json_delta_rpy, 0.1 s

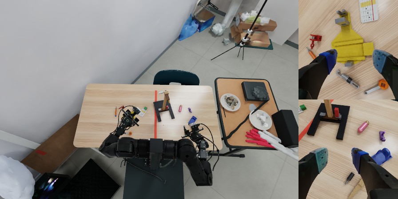R 232 -229 174, 80 37 -47, 42 -91 0, 33. L 309 179 128, 55 -8 -83, -59 -74 -32, 51. Camera -160 24 1328, 46 2 -89, 4 -100 0

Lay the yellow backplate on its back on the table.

{"right": {"grip": 0.36}, "left": {"position": {"x": -4.6, "y": 13.8, "z": -10.3}, "rotation": {"roll": -2.3, "pitch": 3.6, "yaw": 1.8}, "grip": 0.54}}
